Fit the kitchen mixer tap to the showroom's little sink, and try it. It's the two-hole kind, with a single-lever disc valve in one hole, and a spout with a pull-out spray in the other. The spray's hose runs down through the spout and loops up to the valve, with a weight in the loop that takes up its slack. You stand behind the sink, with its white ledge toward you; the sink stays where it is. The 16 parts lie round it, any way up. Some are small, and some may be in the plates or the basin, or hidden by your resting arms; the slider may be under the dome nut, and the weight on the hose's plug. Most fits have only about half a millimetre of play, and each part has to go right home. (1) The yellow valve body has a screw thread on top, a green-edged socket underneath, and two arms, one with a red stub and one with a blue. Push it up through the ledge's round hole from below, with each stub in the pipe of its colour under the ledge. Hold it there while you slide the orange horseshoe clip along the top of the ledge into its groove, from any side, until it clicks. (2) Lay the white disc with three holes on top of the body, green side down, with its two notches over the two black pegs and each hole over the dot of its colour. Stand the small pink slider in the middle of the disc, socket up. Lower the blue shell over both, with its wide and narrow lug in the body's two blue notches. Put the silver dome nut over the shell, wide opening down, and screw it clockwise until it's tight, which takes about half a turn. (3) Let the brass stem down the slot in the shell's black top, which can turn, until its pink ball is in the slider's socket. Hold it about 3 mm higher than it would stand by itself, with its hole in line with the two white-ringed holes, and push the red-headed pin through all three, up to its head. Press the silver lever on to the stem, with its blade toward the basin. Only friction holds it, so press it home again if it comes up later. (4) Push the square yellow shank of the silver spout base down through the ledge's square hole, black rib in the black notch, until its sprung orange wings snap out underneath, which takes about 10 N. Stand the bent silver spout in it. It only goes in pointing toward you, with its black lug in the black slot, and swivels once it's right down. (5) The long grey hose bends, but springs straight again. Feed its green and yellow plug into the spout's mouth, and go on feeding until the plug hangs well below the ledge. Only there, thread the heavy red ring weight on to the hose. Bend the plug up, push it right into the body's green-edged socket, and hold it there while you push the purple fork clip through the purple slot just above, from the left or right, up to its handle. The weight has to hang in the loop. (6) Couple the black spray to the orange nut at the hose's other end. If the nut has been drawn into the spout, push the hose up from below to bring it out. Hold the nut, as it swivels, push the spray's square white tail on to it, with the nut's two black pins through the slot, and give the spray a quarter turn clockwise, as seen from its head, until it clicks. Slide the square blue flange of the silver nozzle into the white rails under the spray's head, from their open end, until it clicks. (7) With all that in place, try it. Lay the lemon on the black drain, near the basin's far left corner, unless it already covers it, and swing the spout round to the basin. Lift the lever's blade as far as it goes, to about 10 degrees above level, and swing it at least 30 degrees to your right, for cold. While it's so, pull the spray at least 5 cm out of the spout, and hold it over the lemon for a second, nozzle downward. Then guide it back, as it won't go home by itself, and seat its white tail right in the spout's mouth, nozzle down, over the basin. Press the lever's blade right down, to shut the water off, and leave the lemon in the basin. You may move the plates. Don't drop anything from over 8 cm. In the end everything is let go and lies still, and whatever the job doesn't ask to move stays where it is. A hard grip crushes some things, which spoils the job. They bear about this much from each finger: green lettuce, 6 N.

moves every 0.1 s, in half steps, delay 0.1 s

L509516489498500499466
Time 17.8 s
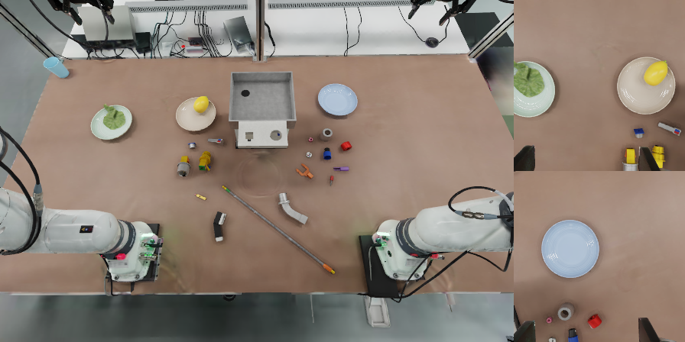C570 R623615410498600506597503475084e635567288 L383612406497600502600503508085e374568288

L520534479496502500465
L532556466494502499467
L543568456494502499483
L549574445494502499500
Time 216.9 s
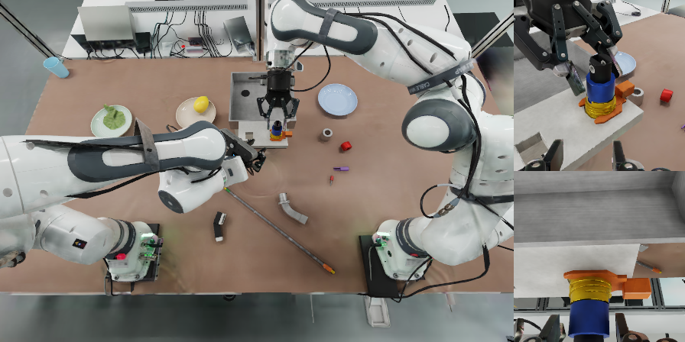C570 R515660346498563422600502499054e600599320 L501663332553553566578500437042e383565254

R501440522544502496513 L484468484
R504436524554500500500 L482472487
R510436522557500502500 L480478490
R532464524548488510500 L483484494
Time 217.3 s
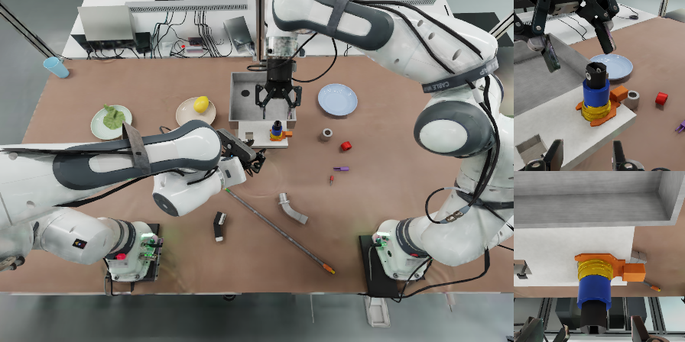C570 R514651350498576436600504501074e602592314 L501659330554553566578499437042e381565249

R552492529538478518500 L483488497
R568526534529466522500 L487492499
R575548538523462523500 L487494502
R576558536519460523500 L489496503
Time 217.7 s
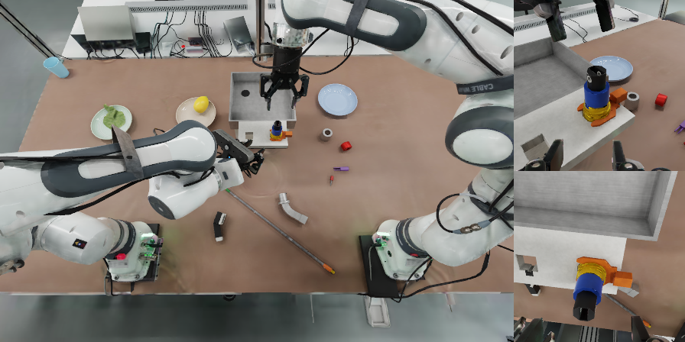C570 R519646354496587452598512514074e607582306 L499657329554552566578500437042e380566246

R575558531519458523500 L489496503
R572556527520456521500 L491498504
R572554524521456520500 L491498504
R571552522522454518500 L492498505
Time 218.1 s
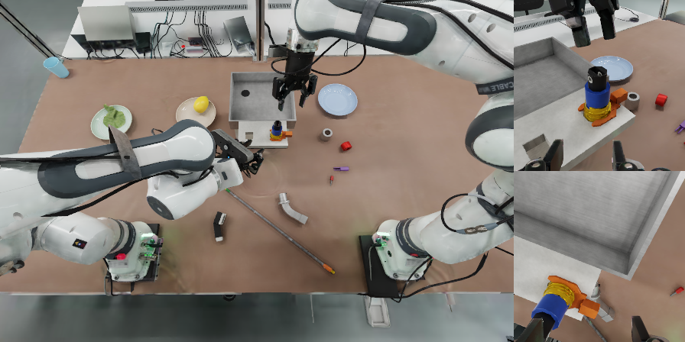C570 R528653361495591458590522537074e612578302 L499656328554552566578500437042e380566245

R569554521522454518500 L492500505
R569556521522454518500 L492500505
R569558521520452517500 L493500503
R570560519521452515500 L493500503
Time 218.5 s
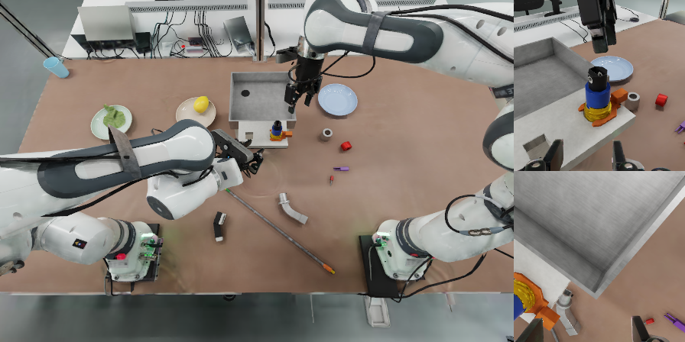C570 R536660365495594465575527560074e616574298 L499656328554552566578500437042e380566245

R570560519521452512500 L493500503
R569560518521452512500 L493500503
R569560518520450510500 L493500503
R569562518520450510500 L493498503
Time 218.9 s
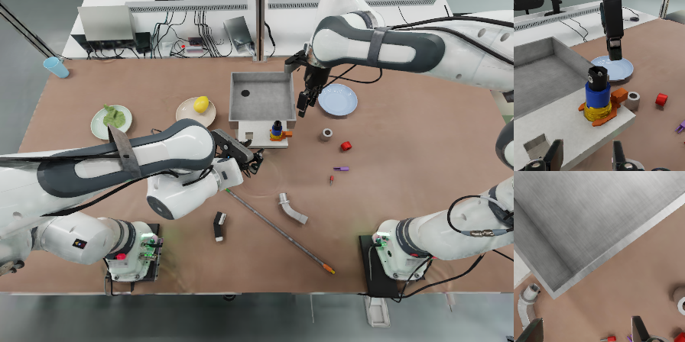C570 R544668369495596472555526580074e619572296 L499656328553553566578500437042e380566245

R567564517520450510500 L493498503
R568566515518450509500 L496500502
R569566513519450507500
R569566513517450506500
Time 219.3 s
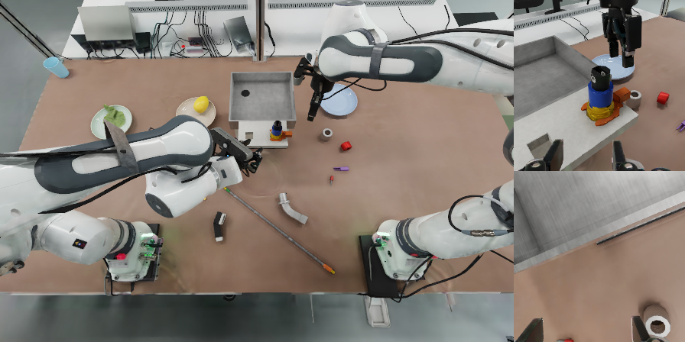C570 R552677372496598479530521593074e621571294 L498656329553553566578500437042e379566245

R567566512517450506500
R567568512517450506500
R567568512517448503500
R567570512517448503500
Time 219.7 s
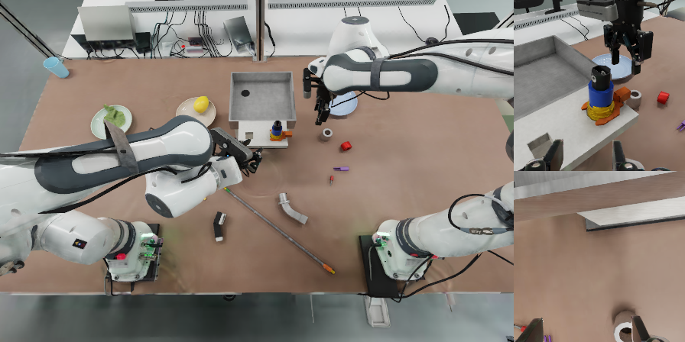C570 R560688375497599485503515599074e622571294 L498656329553553566578500437042e379566245

R566570511515448502500
R563574512515448502500
R563578512513448501500
R558580512513450501500
